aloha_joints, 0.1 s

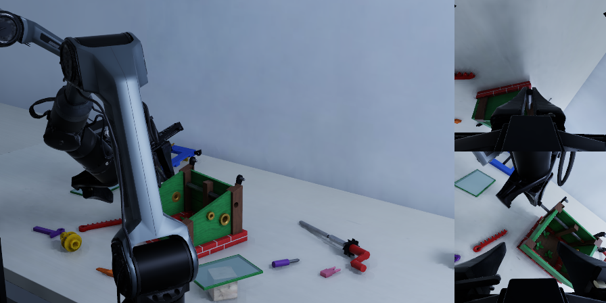R joints 71 116 -69 -62 45 78, 285 49 99, 71 6 -70, 43 -83 36, 99. L joints -18 118 -78 -33 39 -72, 416 93 81, 23 -40 -89, 94 -15 31, 13. Camera -577 -894 577, 73 61 -31, 64 -77 0
[-0.321, 2.067, -1.365, -0.569, 0.673, -1.262, 0.13, 1.241, 2.020, -1.200, -1.085, 0.786, 1.370, 0.99]

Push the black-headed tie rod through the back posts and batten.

[-0.321, 2.074, -1.371, -0.579, 0.676, -1.262, 0.00, 1.241, 2.020, -1.200, -1.085, 0.786, 1.370, 1.00]
